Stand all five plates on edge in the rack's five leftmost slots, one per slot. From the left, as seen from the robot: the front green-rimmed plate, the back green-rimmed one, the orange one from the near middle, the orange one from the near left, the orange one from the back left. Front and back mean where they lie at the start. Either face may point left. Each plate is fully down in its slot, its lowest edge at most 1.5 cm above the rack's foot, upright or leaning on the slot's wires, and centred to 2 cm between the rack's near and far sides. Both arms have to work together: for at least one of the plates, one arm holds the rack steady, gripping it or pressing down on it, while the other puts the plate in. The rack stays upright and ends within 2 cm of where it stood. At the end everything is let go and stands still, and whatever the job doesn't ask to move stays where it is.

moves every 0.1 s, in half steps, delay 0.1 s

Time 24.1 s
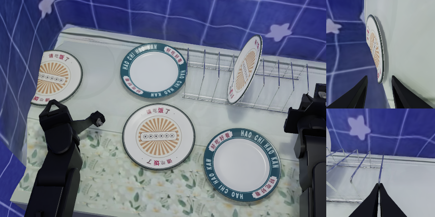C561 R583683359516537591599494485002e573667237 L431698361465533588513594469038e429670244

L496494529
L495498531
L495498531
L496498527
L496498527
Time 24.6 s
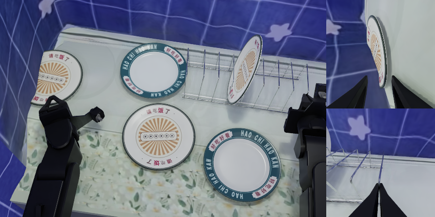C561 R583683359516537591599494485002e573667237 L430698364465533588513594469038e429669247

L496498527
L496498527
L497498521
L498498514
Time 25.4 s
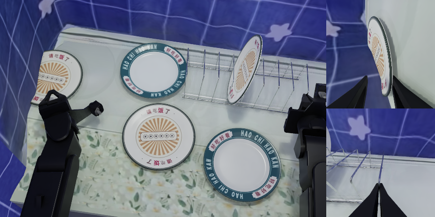C561 R583683359516537591599494485002e573667237 L429698368465533588513594469038e429669251

L501498504
hold
hold
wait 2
L500498500500500500462
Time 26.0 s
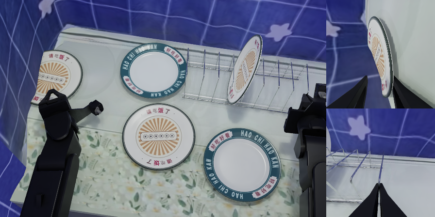C561 R583683359516537591599494485002e573667237 L429698368465534588513594469038e429668251

L500498500500500500462
L500496502502500500476
hold
hold
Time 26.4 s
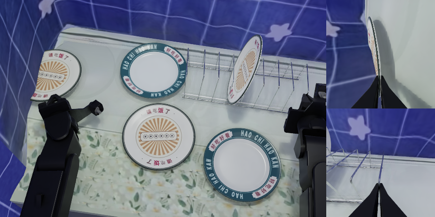C561 R583683359516537591599494485002e573667237 L429698368465534588513594469003e429668251

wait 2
L498478488
L497456478
L493448453
L488458433
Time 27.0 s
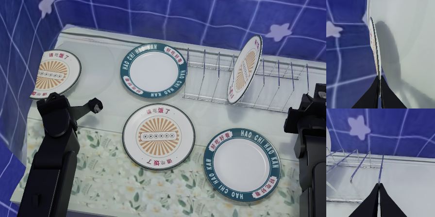C561 R583683359516537591599494485002e573667237 L429693366466535588514594468002e428669248

L485472427
L490476457
L493470469
L491474469
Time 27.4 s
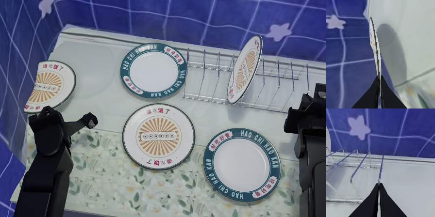C561 R583683359516537591599494485002e573667237 L428692356466536587513593467002e426669238

L491472465
L490486463
L494486471
L492482477
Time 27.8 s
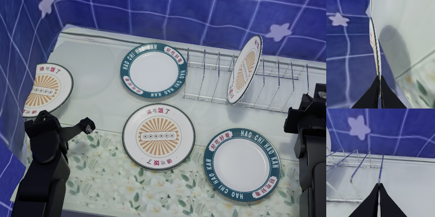C561 R583683359516537591599494485002e573667237 L427690352466535587513594468002e425669234

L493480479
L492484477
L492488477
L493488481
